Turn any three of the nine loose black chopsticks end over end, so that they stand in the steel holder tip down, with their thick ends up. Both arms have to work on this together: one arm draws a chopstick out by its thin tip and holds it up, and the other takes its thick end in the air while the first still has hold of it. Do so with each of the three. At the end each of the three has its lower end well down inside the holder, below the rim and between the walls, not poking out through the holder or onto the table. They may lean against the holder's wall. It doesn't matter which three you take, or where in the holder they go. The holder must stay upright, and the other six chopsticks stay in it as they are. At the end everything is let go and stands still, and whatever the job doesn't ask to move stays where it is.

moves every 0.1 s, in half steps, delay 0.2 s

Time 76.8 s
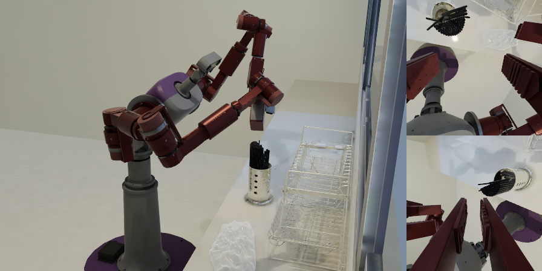C521 R546641670513564575489576436014e471628562 L539641692488594469502469405071e541569806

L532604533521468488500e435484441
L522558524512482491500e461492466
L508520510505494496500e486498486
hold
hold
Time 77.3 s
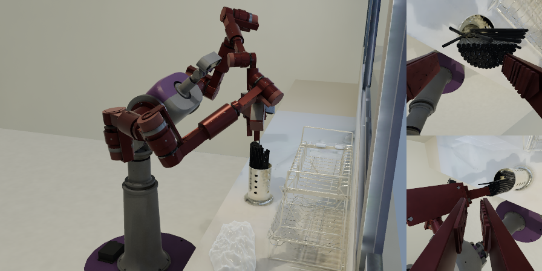C521 R546641670513564575489576436014e471628562 L544670698504599489527488404071e524563790

hold
hold
R500500500504500499513 L504502505501500502495
R500500500509500496513 L507504508501500502495
R500502500521502494500 L513504512501500502495e548516520
R500502500531504492500 L517506517501500504495e564524527
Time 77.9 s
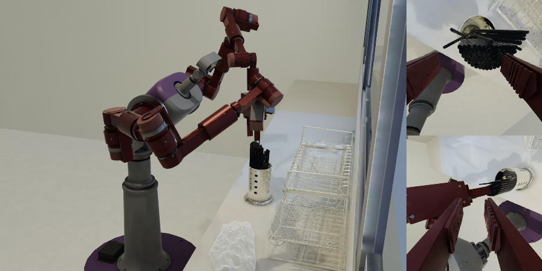C521 R546641671514562577490578439026e469632561 L544670699503599489528488405067e526564791

R501504497533506492500 L518508519502500506495
R499502498533506492500 L518506519501500504495
R499502498518502497500 L508502510501502502495e543522518
R501504497518502497500 L508502510501500502495e555530520
R500500500527504492500 L511506513501500504495
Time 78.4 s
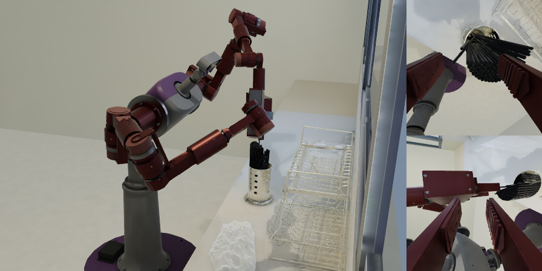C521 R546641671520540589494592460026e461644555 L549671703501600490528490404059e535567795

R501502497519504495500 L508504510501500504495
R500502496521504494500 L507506506501500502495e531520510
R499500498531504492500 L507512506500502500495e536524510
R501504497530504495500 L503514503501502502495
R499504498528504494500 L500514500501500502495
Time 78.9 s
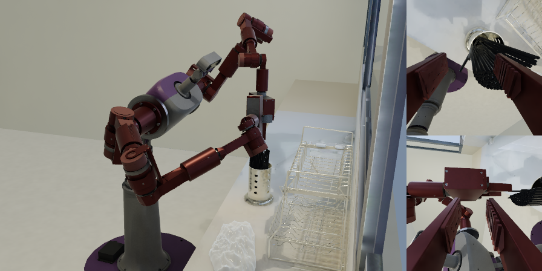C521 R546640671524516596500599484026e455656553 L551673705499600491528492404050e544572799

R499504498521502494500 L499512498500500500495
R501504497520502497500e490572514 L501510497500500500495
R499504498522504496500e490584519 L500510500500500500495e518514502
R501500497521504494500 L500510500500500500495e520516503
R500502500512502498500 L500506500500500500495
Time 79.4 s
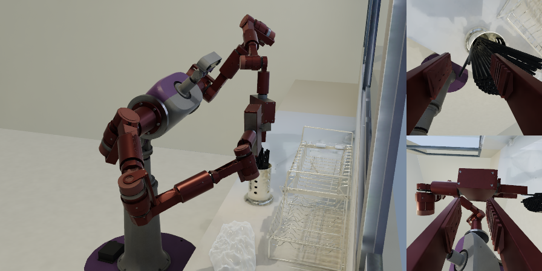C521 R546641670528494596506600505026e450673555 L551676705499600491528492404041e547574799

R500504500513502499500 L500504500500500500495
R501502497518502495500e495580532 L499506498500500500495
R499502498518502495500e497592542 L500508500500500500495
R500506500516502498500 L500506500500500500495
R500504500516502498500 L500506500500500500495
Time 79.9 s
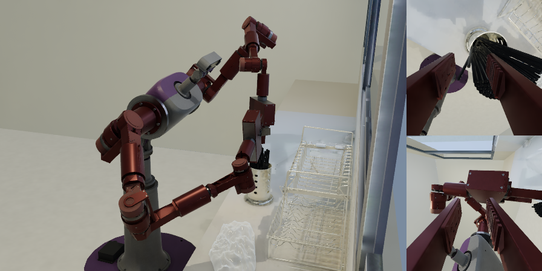C521 R546641670528479593510598519026e448689561 L551677705498600491528492404032e549576799

R499502498516502496500 L500506500500500500495
R501502497516502496500e496574551 L500504500500500500495
R501502497516502496500e496582562 L502504499500500500495
R499500498511504496500 L500504500500500500495
R500502500512502498500 L500504500500500500495
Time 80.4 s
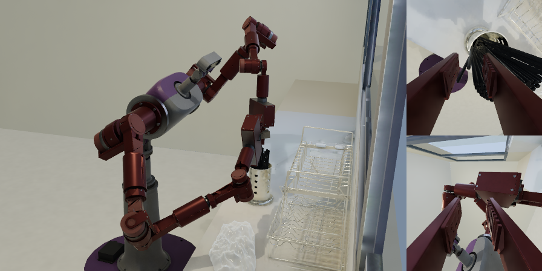C521 R546641670529466590513594532026e448703570 L551678705498600491528492404025e549576798

R499502498518502495500 L500504500
R499502498522504496500e493576582 L500504500
R501502497514502497500e495566577 L500504500
R501502497518502495500 L500504500
R499500498523504493500 L500504500
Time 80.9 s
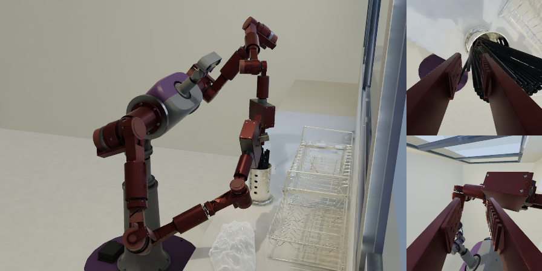C521 R545641671528451583518587545026e446719586 L551679705498600491528492404020e550577798

R499500498520502497500 L501504497
R499500498516502498500e494540575 L499504498
R499500498514502497500e496540581
R501500497507502497500
hold
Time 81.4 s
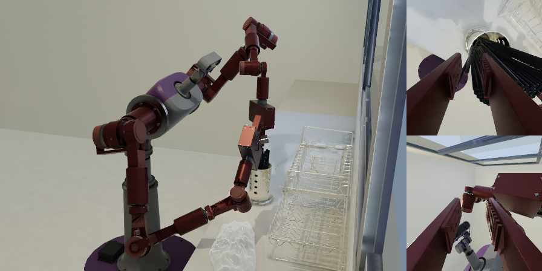C521 R545641669528438574523579558026e445729601 L551680705498600491528492404020e550577798

hold
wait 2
L502500499500500500495
L500500500500500500495
L500500500500500500495
L500500500500500500495
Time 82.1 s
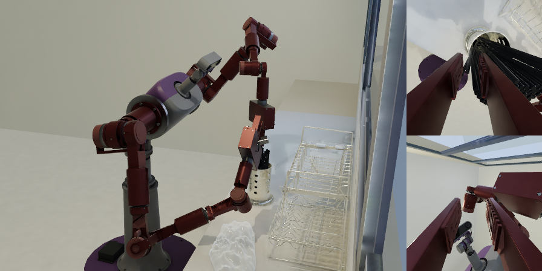C521 R545641670527436572523577560026e445732607 L551680705498600491528492404016e550577798

L500500500500500500495
L500500500500500500495
L500502500500500500495
L500500500500500500495
hold
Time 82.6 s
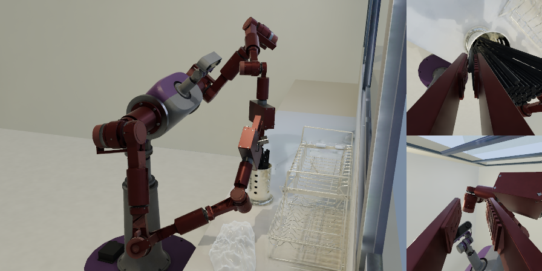C521 R545641670527436572523577560026e445732607 L551680705498600491528492404004e550577798

hold
hold
L500500500500500500508
hold
hold
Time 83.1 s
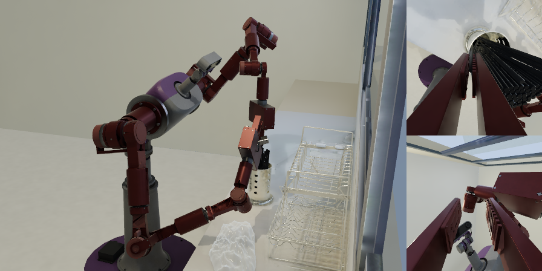C521 R545641670527436572523577560026e445732607 L551680705498600491528492404004e550577798

hold
hold
hold
L500486500
L502472499
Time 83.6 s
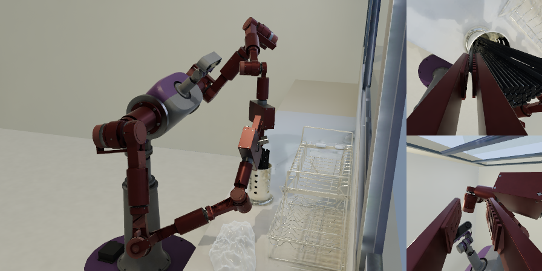C521 R545641670527436572523577560026e445732607 L551680705498600491528492404004e550577798

L503444503
L501418504
L501406504
L502404506
L502426506e501498513
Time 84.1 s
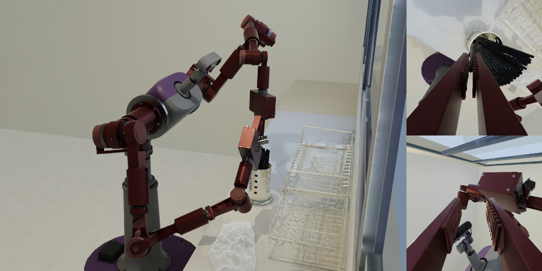C521 R545641670527436572523577560026e445732607 L551667705498600492528493404004e548575800

L501446504e507506508
L500472500
L500494500
hold
hold
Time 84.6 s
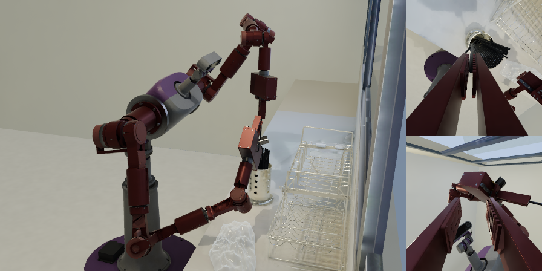C521 R545641670527436572523577560026e445732607 L552652706498600491528492404004e546573803

hold
L501486502
L501474502
L501442504
L502416506
L502404506e494498496
L503398507e496500491
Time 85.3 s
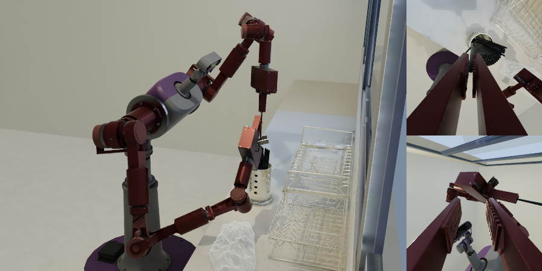C521 R545641670527436572523577560026e445732607 L553640707498600491528492404004e545572803

L503410507496502500500
L507420506493506498500
L508444505485512499500
L510466505477516500500e536520550
L512476504473518502500e547530561
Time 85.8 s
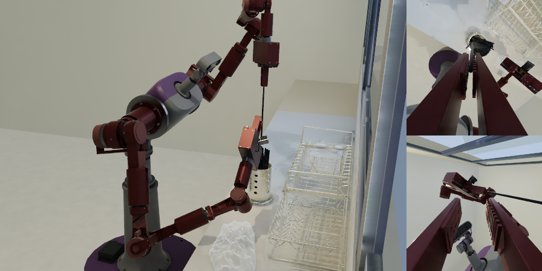C521 R545641670527436572523577560026e445732607 L553618709498599485523486404004e544571806

L514480503472520500500
L514482503472520500500
L513482506472520500500
L514482508470520501500
L513482506471520502500
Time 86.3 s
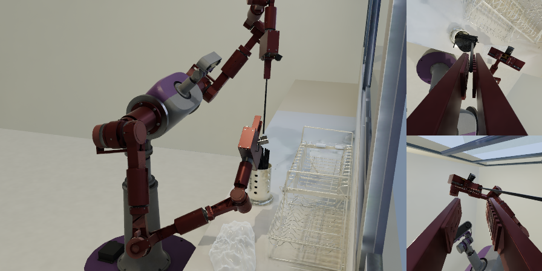C521 R545641670527436572523577560026e445732607 L556612710493592461504461408004e553579821

L515482505473520502500
L512482504472520500500
L513482506472520500500
L513482506472520500500
L512484504473518502500
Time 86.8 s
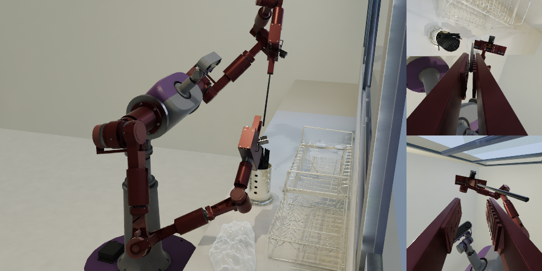C521 R545641670527436572523577560026e445732607 L559607711483578440486438423004e562590834

L512484504475518501500
L510490505481512501500
L505494502490508502500
L503498501496504501500e512520498
Le507512497
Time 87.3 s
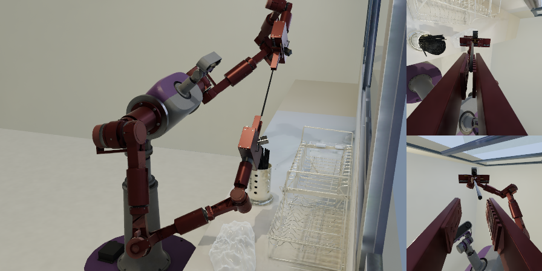C521 R545641670527436572523577560026e445732607 L561603712473565429477424439004e567600841

hold
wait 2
R503496503
R505494507
R508486516
R514478525e526504529
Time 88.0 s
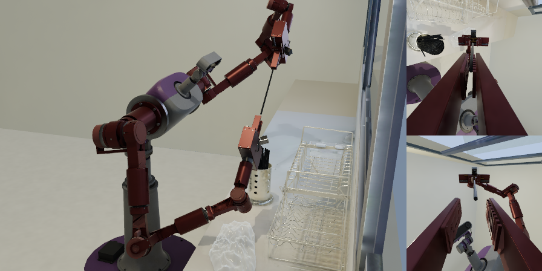C521 R545640670527436572523577559026e446732608 L562603712473565429477424440004e568602841

R514476527e530502534
R514476525502500499500
R510482520
R508488514
R505494507
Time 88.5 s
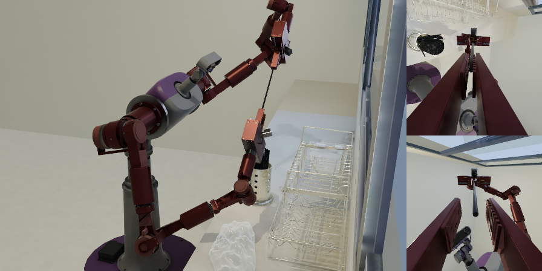C521 R549635675528436572524577559026e451732611 L562603712473565429477424440004e568602841

hold
hold
hold
R500500500500498500495
R500500500500498500495
R500500500500500500495
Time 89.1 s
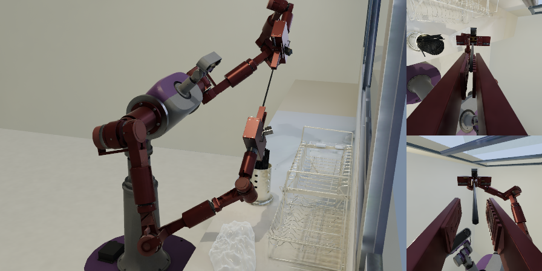C521 R550634677528436572524577559025e453731612 L562603712473565429477424440004e568602841

R500500500500500500495
R500500500500500500495
R500500500500500500495
R500500500500500500495
R500500500500500500495
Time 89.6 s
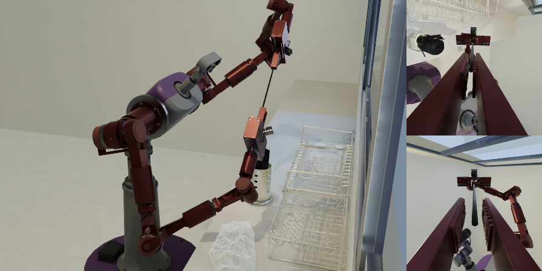C521 R550634676528436572523577559016e453731612 L562603712473565429477424440004e568602841

R500500500500500500495
R500500500500500500495
R500500500500500500495
R500500500500500500495
hold
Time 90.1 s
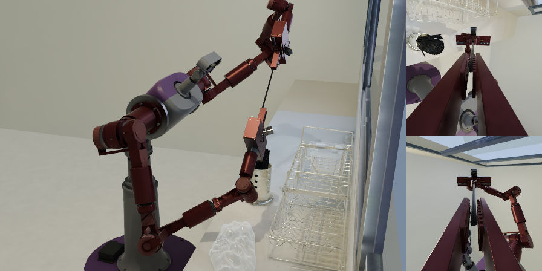C521 R550634676528436572523577559005e453731612 L562603712473565429477424440004e568602841

hold
hold
R500500500500500500508
hold
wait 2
L500498500500500500540
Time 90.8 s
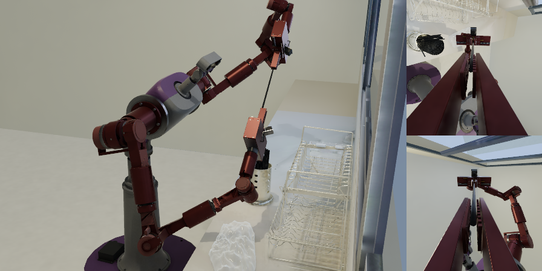C521 R550634676528436572523577559006e453731612 L562603712473565429477424440004e568602841

L501498502500500500540
L506484515500500500540
L511468528500500500528
L517448545499500498512
L522434558
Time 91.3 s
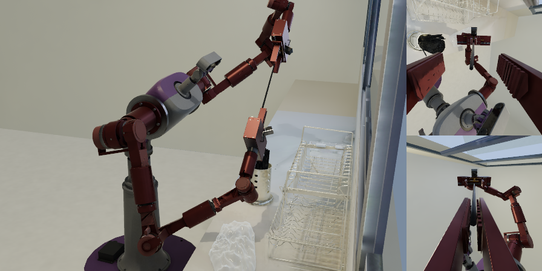C521 R550634676528436572523577559006e453731612 L563600714473565429477424439069e567601841

L525424565
L526420569e492486497
L521436554e497490493
L517454539
L508478521
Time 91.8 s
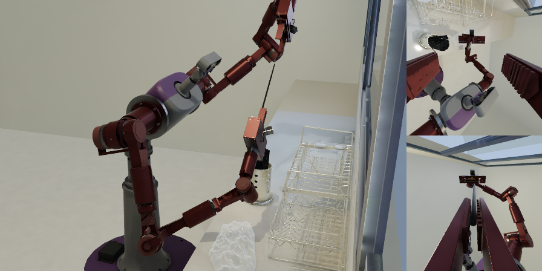C521 R550634677528436572523577559006e453731612 L569583730473565429477424440071e565598843

L501492504
hold
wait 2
R501498502494500500500
R502496506488498502500
R502492510476498505500
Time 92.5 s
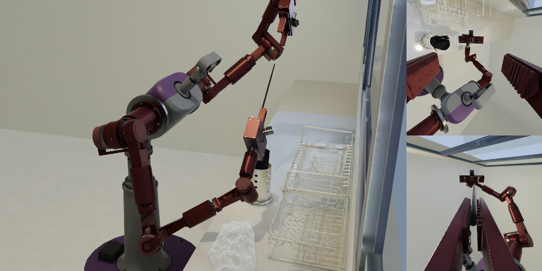C521 R550634677527436572523577559006e454730610 L571578734474565428477424440071e564596842

R503490514468498506500
R503490514466498506500
R503490514464498507500
R503490514464498507500
R504488511464498507500
